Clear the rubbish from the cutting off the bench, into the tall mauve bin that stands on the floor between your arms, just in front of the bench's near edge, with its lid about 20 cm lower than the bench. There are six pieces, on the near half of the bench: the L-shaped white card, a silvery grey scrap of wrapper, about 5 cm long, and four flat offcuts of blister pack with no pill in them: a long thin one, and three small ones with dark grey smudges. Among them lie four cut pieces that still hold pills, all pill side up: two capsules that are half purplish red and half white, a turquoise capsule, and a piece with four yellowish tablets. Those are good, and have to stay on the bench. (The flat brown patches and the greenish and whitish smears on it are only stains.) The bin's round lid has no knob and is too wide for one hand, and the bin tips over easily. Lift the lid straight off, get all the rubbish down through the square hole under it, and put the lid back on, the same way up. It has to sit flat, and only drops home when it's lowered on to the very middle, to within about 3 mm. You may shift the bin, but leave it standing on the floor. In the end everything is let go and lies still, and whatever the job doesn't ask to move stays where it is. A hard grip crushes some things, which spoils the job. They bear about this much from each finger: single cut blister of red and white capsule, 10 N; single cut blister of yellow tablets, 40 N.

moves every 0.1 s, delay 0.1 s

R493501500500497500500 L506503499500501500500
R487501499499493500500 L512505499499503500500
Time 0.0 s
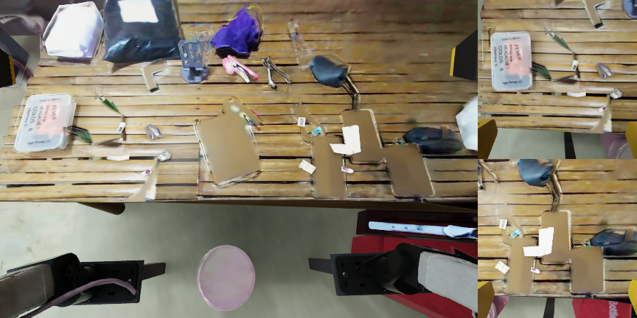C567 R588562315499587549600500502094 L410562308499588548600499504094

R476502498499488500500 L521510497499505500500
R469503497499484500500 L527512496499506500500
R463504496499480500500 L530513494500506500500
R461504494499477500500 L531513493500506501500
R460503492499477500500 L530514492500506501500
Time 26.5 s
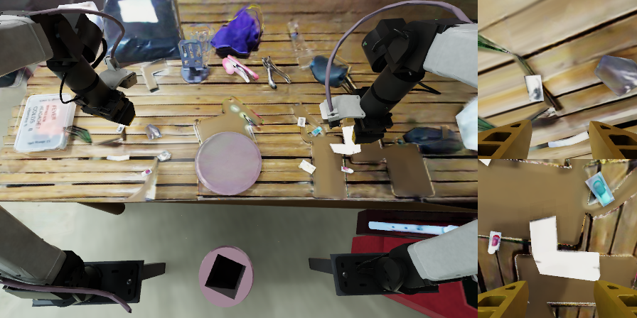C567 R569622322501600499494501600045 L425626330503600501595497469041

L486505511498492502500
L486505512499493501500
L488505510499494501500
L491505507499495501500
L493505506499495501500
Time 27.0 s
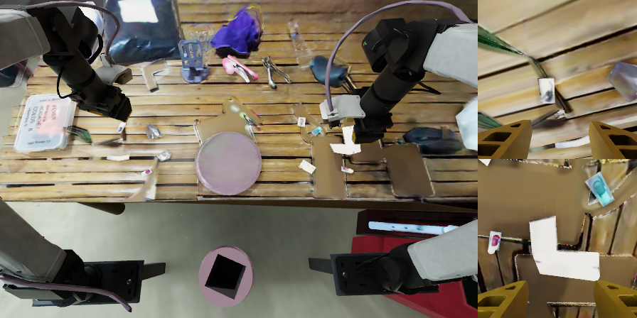C567 R569622322501600499494501600045 L423626332502600500596498473041

L493506505499495501500
L493506506499496501500
L493506506499496501500
L494505504499497501500
L496502502
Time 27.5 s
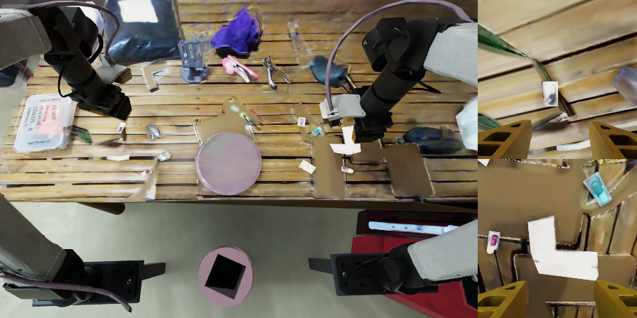C567 R569622323500600499494501600045 L422627333502600499597498475041

L498500502
hold
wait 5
R498504497 L498508499
R496508495 L496517499
R492516489500501500506 L495527497
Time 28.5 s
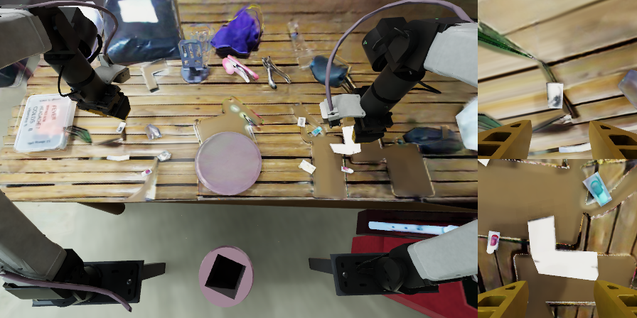C567 R569622323500600499494501600045 L421628334501600499597499477041

R489524483499502500506 L496534493
R488529478497502500505 L498533490497501500500
R490530480498503500500 L500528490
R494530485498503500500 L501521489
R497531486497502500500 L501517488
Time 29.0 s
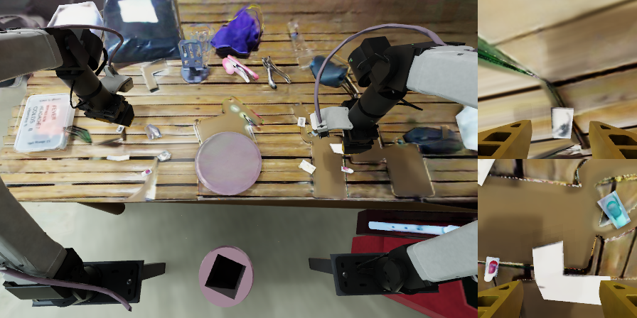C567 R565630320500600501495499600052 L419638334501600500598499478041

R499528488497501500500 L501513489
R500529486495501499500 L501509491
R500528483494500499500 L501506494
R501527481494500499500 L501506494
R501521482494500499500 L501506494
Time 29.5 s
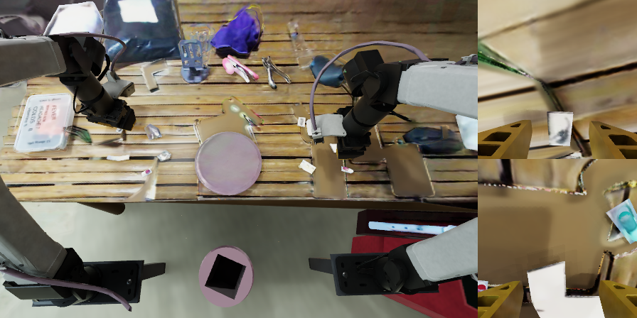C567 R565636320500600503496497600052 L419640333501600499598499478041

R501517484495500499500 L501506494
R500515487495500499495 L501504495499501500495
R500515487495500499495 L501504495499501500495
R500514487495500499495 L501504495499501499495
R500514487495500499495 L501504495499501499495
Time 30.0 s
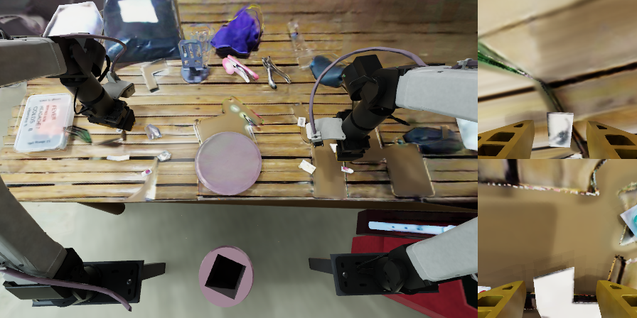C567 R565638318500600502496498600048 L419640333501600500598499478036

R500512489496500499495 L501504495499501500495
R500507494498500500495 L501504494498501500495
R500503497499500500495 L501504494498501500495
R501503496499500500495 L501504494498501500495
R500503496498500500495 L501504495498501500495
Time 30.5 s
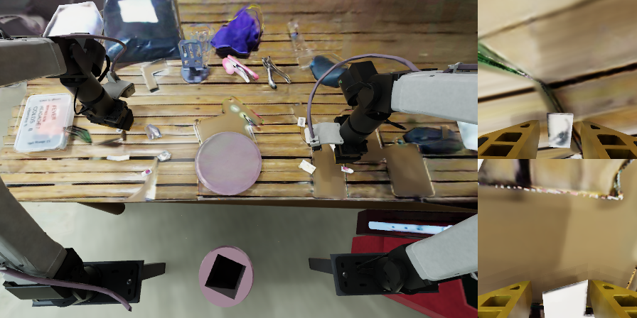C567 R565640317500600500496500600039 L419640333501600500598499478028

R500503496498500500495 L501503495498501500495
R500503496498500500495 L501503495498501500495
R500503496498500500495 L501503495498501500495
R500503496498500500495 L501503495498501500495
R501503496498500500495 L501503496498501500495
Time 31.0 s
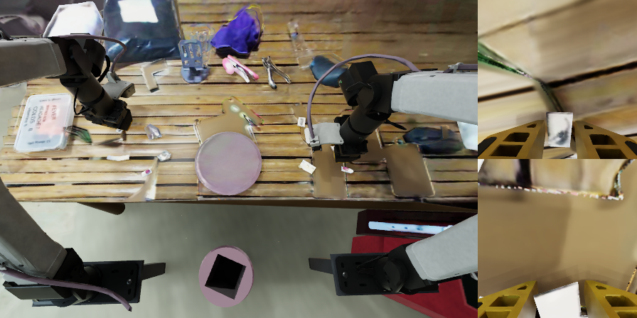C567 R565640317500600500497500600031 L419640333501600500597499477020

R501503496498500500495 L501503496499501500495
R500503496498500500495 L501503496499501500495
R500503496498500500495 L500503496498500500495
R501503496498500500508 L501503496498500500495
R500503496 L501503497498500500508
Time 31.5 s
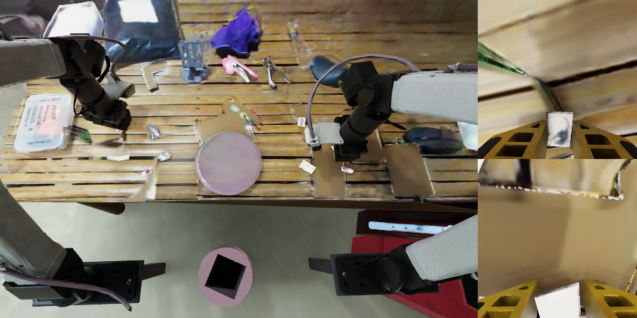C567 R565640317500600500497500600029 L419640333501600500597499477016

R500498499 L500499499
R500494501 L500495501
R499480503 L500481502
R499467505 L500467505
R497457513504500501500 L500457514504500500500
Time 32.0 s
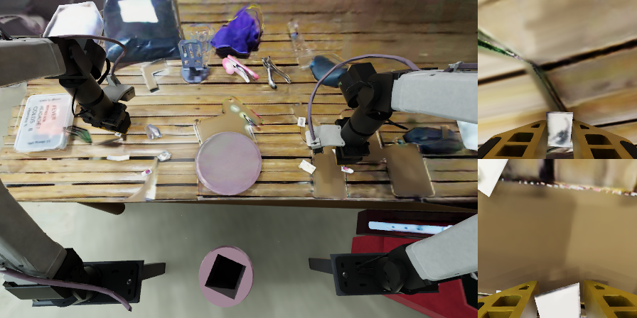C567 R565639313502600494496506600029 L420639329501600494597497477016

R496450521509500502500 L500451520508500500500
R496453521511500502500 L500455519509500500500
R496459520511500502500 L500457518510501500500
R496469517509500502500 L500463518510501500500
R497476515508500502500 L499468517510500500500
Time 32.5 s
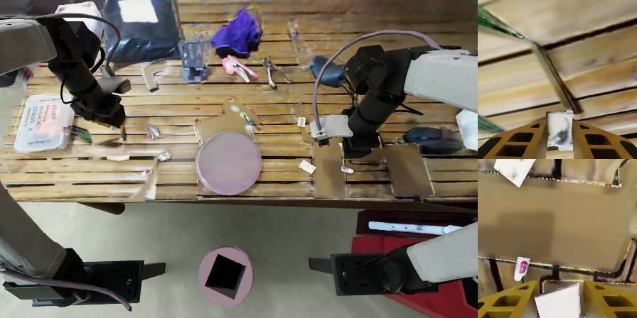C567 R565630314502600492497508600029 L420632329501600490597496477016

R497478515508500502500 L500472516510500500500
R497479514508500502500 L500473515509500500500
R497479514508500502500 L500473515509500500500
R497479514508500502500 L500473515509500500500
R498483512507500502500 L500477513508500500500
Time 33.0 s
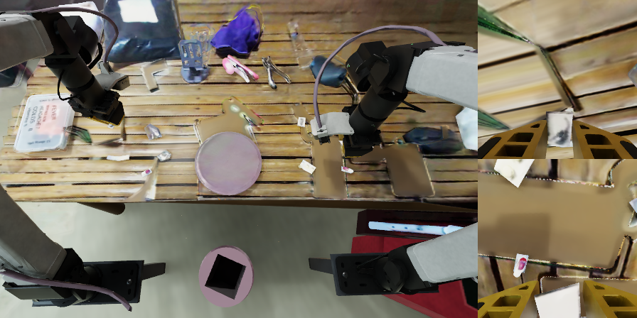C567 R565627315502600494496506600029 L420629331501600493597497477016

R499489507504500501500 L500485507505500500500
R499496502 L500495502
hold
hold
hold
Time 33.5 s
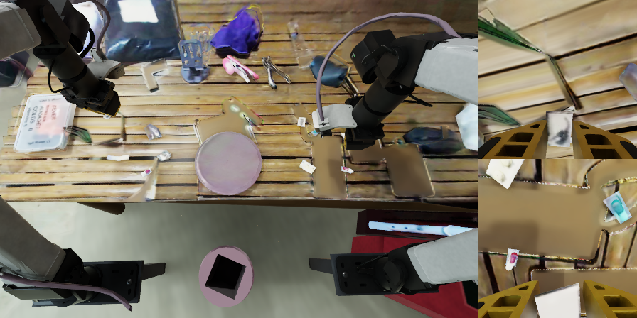C567 R564624317501600499496501600029 L420624333501600499597499477016

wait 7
L502501496500501500500
L505501492500503500500
L511501484499505500500
L517501475499508500500
L522499472500510500500
L526498470501512500500
L527499467501513500500
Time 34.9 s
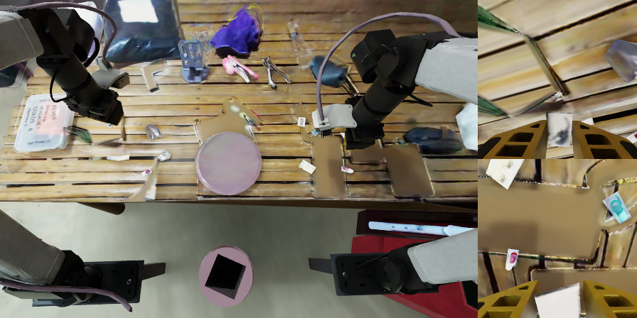C567 R564624317501600499496501600029 L423624326501600497596498470016

L528500464500513500500
L529501462500514500500
L529501462500514500500
L521502472500510500500
L520502472500510500500
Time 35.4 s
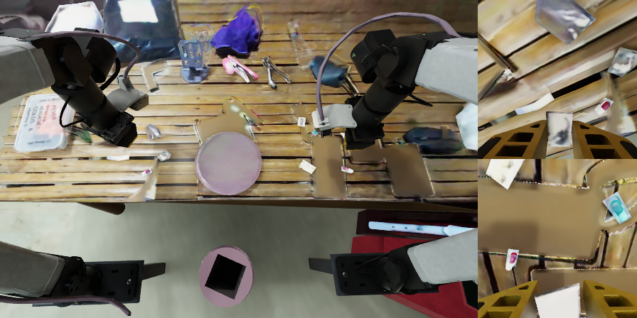C567 R564624317501600499496501600029 L434622313501600498589498454016

L522503468500511500500
L520503470500510500500
L522502470500510500500
L523503467500510500500
L525504462499512500500
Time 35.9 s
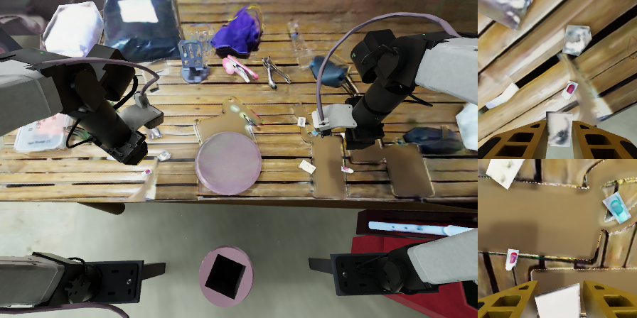C567 R564624317501600499496501600029 L443621303500600499581499442016

L524503463500510500500
L522504465499509500500
L521504465499508501500
L520506466499507501500
L519507466499507501500
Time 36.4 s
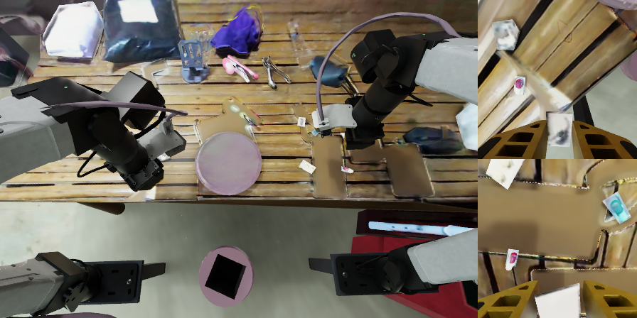C567 R564624317501600499496501600029 L454621290501600500569499428016

L517509467498506501500
L516511468498506501500
L515514468499506501500
L515516469499506501500
L515519470499505501500
